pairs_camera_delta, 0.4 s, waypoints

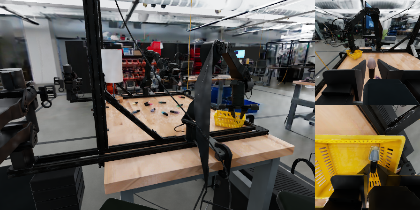R 415 81 861, 9 97 21, 90 1 -44, 15. L 148 -144 1110, 26 39 -88, -96 6 -26, 26. Camera 351, 0 -96 -27

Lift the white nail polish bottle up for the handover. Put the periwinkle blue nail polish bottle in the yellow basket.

R: position x=-1 y=+2 z=+1 rotation rx=-0.2 ry=-0.3 rz=-0.3 grip=+13 | L: position x=+0 y=+0 z=+0 grip=-26
